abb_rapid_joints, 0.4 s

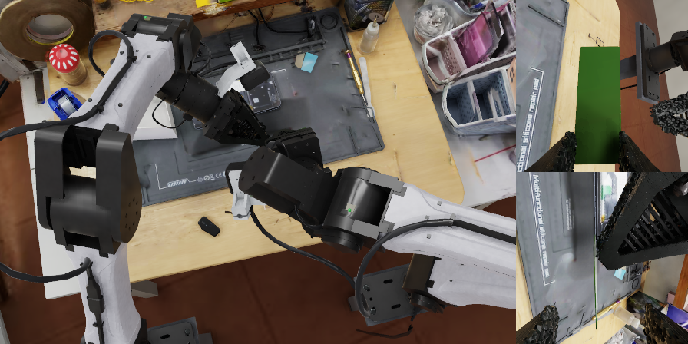R joints 54 65 46 -38 31 -48, 233 -67 155, 69 6 -72, 72 1 69, 56. L joints -24 126 99 -81 57 55, 280 -38 121, -50 -69 -52, -70 -2 71, 29. Camera -3 -2 868, 29 -2 -96, -23 -97 -5
T_ROB_R: MoveAbsJ [54.2,65.0,45.6,-38.0,31.3,-47.7], vmax, fine, tool0;
T_ROB_R: g_MoveTo 56.2;
T_ROB_L: MoveAbsJ [-24.1,126.4,99.3,-80.9,57.0,54.9], vmax, fine, tool0;
T_ROB_L: g_MoveTo 29.1;

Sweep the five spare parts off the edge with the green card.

T_ROB_R: MoveAbsJ [50.8,67.1,41.4,-31.7,31.9,-51.3], vmax, fine, tool0;
T_ROB_R: g_MoveTo 56.4;
T_ROB_L: MoveAbsJ [-24.2,126.3,99.1,-81.2,57.1,54.7], vmax, fine, tool0;
T_ROB_L: g_MoveTo 22.5;
